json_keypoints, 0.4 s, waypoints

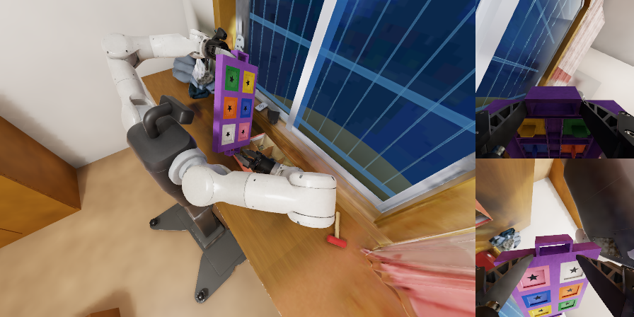R 244 -115 290, -19 98 2, -82 -17 55, 82. L 400 60 577, 4 -100 7, -86 0 50, 76. Camera -110 -435 913, 41 40 -82, 70 -71 0
{"right": {"points": [266.4, -232.6, 287.5, 285.3, -106.1, 262.4, 202.2, -123.5, 318.6]}, "left": {"points": [394.3, 179.8, 568.8, 358.2, 59.9, 601.1, 441.1, 60.4, 553.0]}}

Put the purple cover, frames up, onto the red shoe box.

{"right": {"points": [260.5, -218.5, 285.0, 279.3, -91.9, 259.6, 195.8, -109.5, 316.3]}, "left": {"points": [394.3, 180.2, 568.2, 375.7, 60.5, 590.8, 423.8, 60.7, 562.8]}}
